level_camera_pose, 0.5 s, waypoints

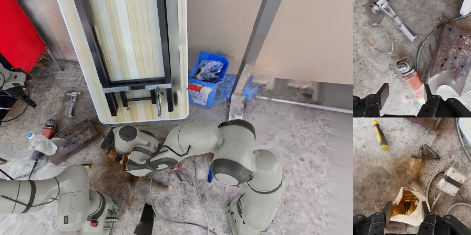R -307 1061 411, -32 94 13, 38 0 92, 50. L -817 943 666, 5 100 2, 80 -3 -60, 60. Camera 1240, -1 86 51, 100 1 0
R423765353468594513538500592050 L296736416505600502580497440060

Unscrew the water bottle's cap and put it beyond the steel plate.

R423765353468594514538500592050 L301727385504600504535502406060
